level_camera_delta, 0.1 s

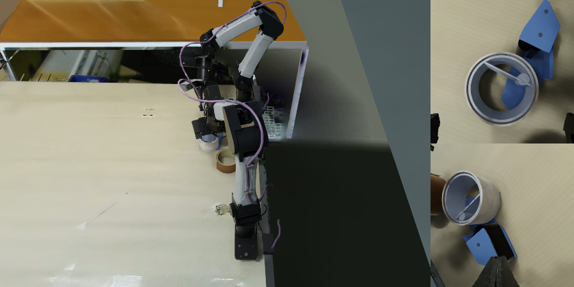R -52 979 1175, -5 80 -60, -59 46 66, 0. L -22 991 1029, -16 86 49, 95 0 31, 90. Camera 1099, 0 72 70, 100 0 0

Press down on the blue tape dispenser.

R501497493495497501500 L502493512504503501500
